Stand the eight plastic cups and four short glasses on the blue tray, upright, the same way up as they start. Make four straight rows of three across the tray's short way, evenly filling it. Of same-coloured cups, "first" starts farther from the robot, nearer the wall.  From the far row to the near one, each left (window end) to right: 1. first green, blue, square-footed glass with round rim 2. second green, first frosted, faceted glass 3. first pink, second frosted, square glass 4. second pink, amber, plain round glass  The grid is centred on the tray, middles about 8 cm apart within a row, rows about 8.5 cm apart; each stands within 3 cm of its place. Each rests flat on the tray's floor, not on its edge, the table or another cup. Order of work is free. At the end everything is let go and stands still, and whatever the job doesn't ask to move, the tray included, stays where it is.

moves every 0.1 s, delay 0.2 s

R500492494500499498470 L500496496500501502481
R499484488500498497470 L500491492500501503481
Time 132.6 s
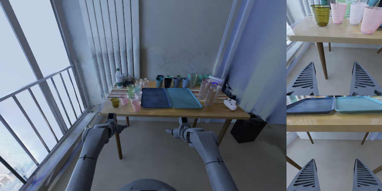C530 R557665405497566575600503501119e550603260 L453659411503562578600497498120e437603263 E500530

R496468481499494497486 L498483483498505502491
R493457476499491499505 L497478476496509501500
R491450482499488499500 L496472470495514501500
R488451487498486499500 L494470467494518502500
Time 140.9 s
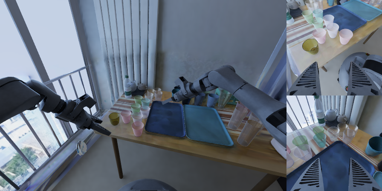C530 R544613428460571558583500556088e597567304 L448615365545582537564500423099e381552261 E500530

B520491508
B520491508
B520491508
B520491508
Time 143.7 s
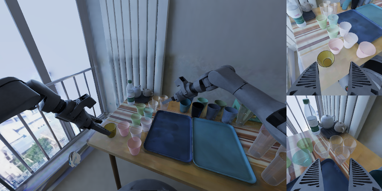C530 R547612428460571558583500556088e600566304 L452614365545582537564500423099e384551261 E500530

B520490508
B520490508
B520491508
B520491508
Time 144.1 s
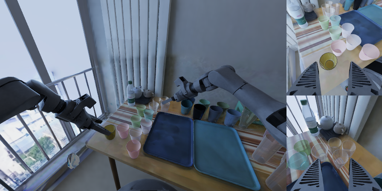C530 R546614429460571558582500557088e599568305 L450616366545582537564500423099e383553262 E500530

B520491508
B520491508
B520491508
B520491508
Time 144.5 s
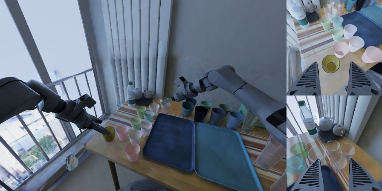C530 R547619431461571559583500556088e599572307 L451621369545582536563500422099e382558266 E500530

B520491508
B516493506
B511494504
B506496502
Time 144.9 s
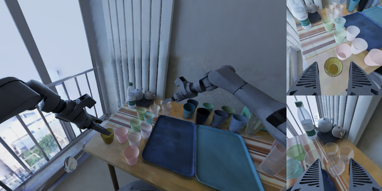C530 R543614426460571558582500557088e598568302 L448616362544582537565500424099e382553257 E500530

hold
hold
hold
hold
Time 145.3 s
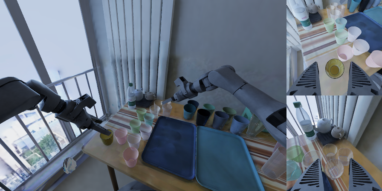C530 R544615431460571558582500557088e598569306 L449616368545582537564500423099e382554263 E500530

R501513498 L501513499
R501526495500499501500 L503526498
R502536495 L503534499
R503537497 L501534500
R502527498 L500524500e501503498
R500518498 L500515500e500499500
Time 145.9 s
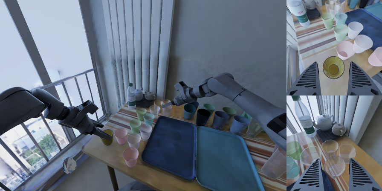C530 R545625430459570558582500557089e598572304 L449627367545582537564500423099e382557262 E500530

R499510499 L499507500
R499506499 L500504500
R499504499500500500495 L500502500499500500495
R500504499500500500495 L500501500499500500495
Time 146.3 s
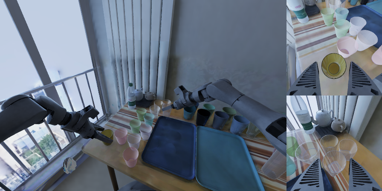C530 R545628430459570558582500557089e598573302 L449631367544582537564500423099e382558261 E500530

R500503499500500500490 L500499501500499500490
R500501500500500500490 L500500501500499500490
R500500500500500500490 L501500500500500500490
R500500500500500500490 L501501500500500500490
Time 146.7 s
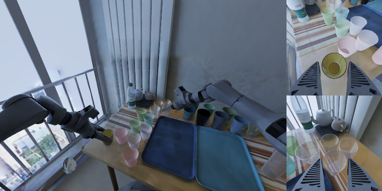C530 R544629429459570558582500557074e598574302 L449631367544582537564500423085e382558261 E500530

R500500500500500500490 L500500501500500500490
R500500500500500500495 L500500500500500500490
R500500500500500500495 L500500500500500500490
R500500500500500500495 L500500500500500500495
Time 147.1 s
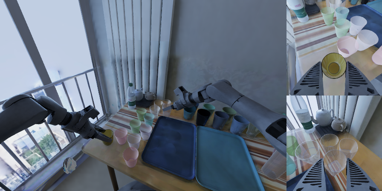C530 R544629429459570558582500557070e598574302 L449631367544582537564500423076e382558261 E500530

R500500500500500500505 L500500500500500500495
R500495500 L500490500500500500495
R500490501 L500481500500500500505
R500480501 L500461501500504501500
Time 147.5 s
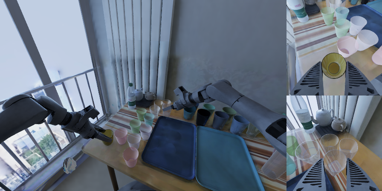C530 R544629429459570558582500557070e598573302 L449631367544582536564499423075e382556262 E500530

R501472501 L500446501500508501500e491460511
R503464500500501500500 L502443502502509501500e492457512
R505460499 L504448502502509501500
R506458496501502499500 L523467494501510501500
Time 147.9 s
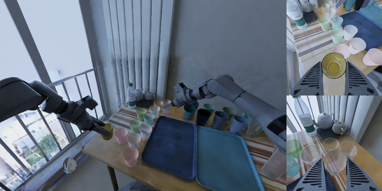C530 R544620429459571558582501557070e599571304 L451613366548582532557499418075e380548266 E500530

R509459493 L538480491502511501500
R512464486500502500500 L554489485501514500500
R516467483 L560491483501516500500
R519477477499502499500e524488489 L562489485503517500500
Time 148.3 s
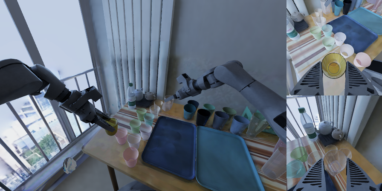C530 R547604426460570559583501555070e602566305 L465607360552583523543498410075e381542273 E500530

R522484472e528489483 L562489487503517499500
R531488472500503498500 L563490486503517499500e517497541
R530496469500503499500 L563490486503516499500e520495544
R527506465e532495465 L562488487503516499500
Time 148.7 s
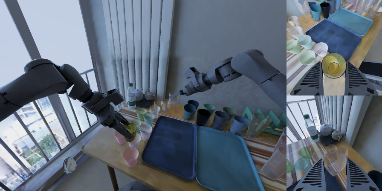C530 R554594416462570561585501553070e610563299 L490607351556583509521497402075e387544288 E500530

R527509465499502499500e536488460 L563491485502515500500
R532504469500503498500 L563498485502513500500
R530505468 L563504484502512499500
R524507470 L552519488502509499500e532508527
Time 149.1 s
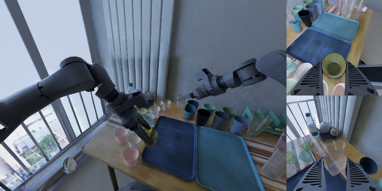C530 R564594403463570562586501551070e621560286 L514606343557582498500498400075e398544304 E500530

R519509473498501499500e519484464 L540531491501505499500e525511517
R514509479e512490474 L522529496
R511507485 L509526498
R504506491 L502516501
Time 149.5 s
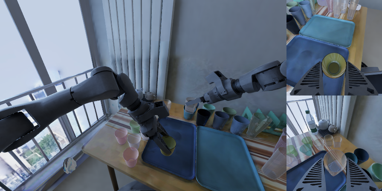C530 R572594394465570562587500550070e628556274 L530617339557582494491499400075e407548312 E500530

R501505496 L500506501
L499501503
L499501503
L499501503
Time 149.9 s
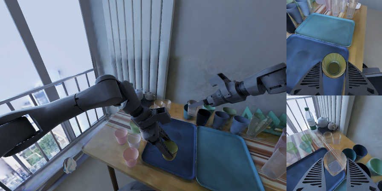C530 R573596392465571561587500550070e629555271 L531620338557582494491499400075e408551312 E500530

L499501503
L500500502
hold
hold
hold
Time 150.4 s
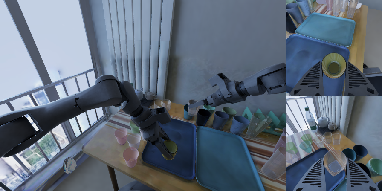C530 R573596392465571561587500550070e629555270 L530620339557582495491499400075e408551312 E500530

R500510500500500501508 L499504500501500500508
R500521500 L498508500
R501542499 L498513498
R500553499e489535487 L499516499
R498559497e486539487 L499515499
R496557496 L499513499e499498501
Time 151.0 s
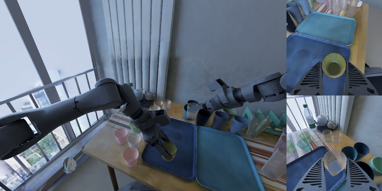C530 R574608393465570562587499550071e628560267 L530625339557582495491501400076e408552311 E500530

R497544497 L500510499e499496502
R499530498 L499505501
R500518500 L500503500
R501513500e494511497 L500503499
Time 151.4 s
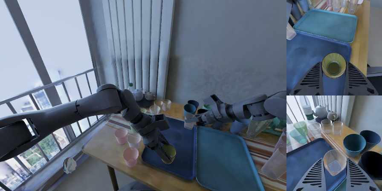C530 R573624392464570561587500550071e625569264 L530629339557582496492501400076e407552311 E500530

R501507500e494510498 L500502499
R500506498 L500502499
R501504499500501500520 L500502498499501500518
R502503500500500499520 L500502499499501500518
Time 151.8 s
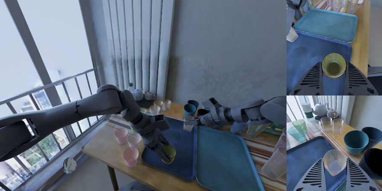C530 R573627392464570561587501550071e623572263 L530629339557582496491501400076e407552311 E500530

R501499500500500499512 L499490500500500500512
R501495500 L500480501
R501490500 L500470513499496499500e499485506
R502486500 L501464526499492497500e500484506
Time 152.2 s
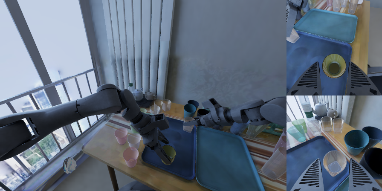C530 R572627392464570561586501550089e623572263 L530626340557582496492501400092e407550311 E500530

R502481500499497499500 L500471549500487496495
R502479500498493498500 L500484558500485495495
R504477501498492498500 L501494562500482494500
R507475503499492497500e504484516 L502500560499481493500
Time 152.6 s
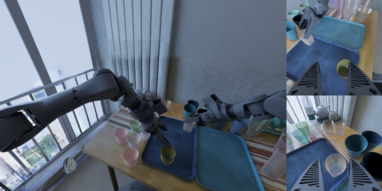C530 R571620391461571558584502555089e625568266 L530615358562579506508501400087e408549312 E500530

R510478500499491497500e503486514 L503504558499480493500
R509481498498491498500 L503504558500479493500
R513485496498492498500 L504505557500479493500e518522501
R516484497499492498500 L505506556500479493500e521521502
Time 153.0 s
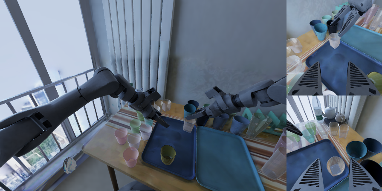C530 R573613389455574550576502566089e627562270 L529613385564572528537502407087e412555313 E500530

R519490493499491497500e503491502 L505502560502479493500
R520493492499491497500e501496501 L507502558503480493500
R517498489499491498500 L507504558503482493500
R518500489499492498500 L507503560503483494500
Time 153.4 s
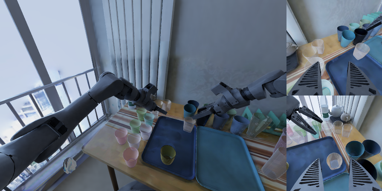C530 R579608386451577542566501575089e629556271 L529614411558565549564501423087e422563314 E500530

R518501491499494498500e500500498 L506502561503485495500
R515502493499496498500e498505500 L507499560503487496500
R507503494 L506499546503492498500
R506503495499498500500 L507501530502496498500
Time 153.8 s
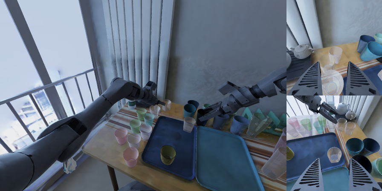C530 R585608382450578537559500581089e630555271 L529616436549559564580500440087e433565317 E500530

R505503496 L505500514
R504502500 L504499504
R502501501 L503498500
R502501500 L502499500
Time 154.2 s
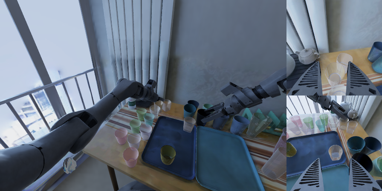C530 R586608381449578535557501582089e630555270 L530616443547557567582500443087e439562320 E500530

R502501500 L503499500
R501501500
hold
hold
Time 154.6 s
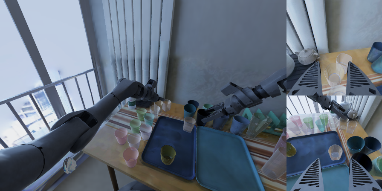C530 R586608381449578535557501582089e630555270 L530616443547557567582500443087e440562320 E500530

hold
L501512500
L501523500
L501529499
L500528499
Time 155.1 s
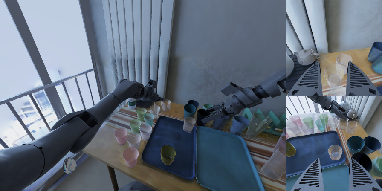C530 R586608381449578535557501582089e630555270 L531619444547557567582500443087e440562320 E500530

L500520498
L500514498
L500508499
L500505499
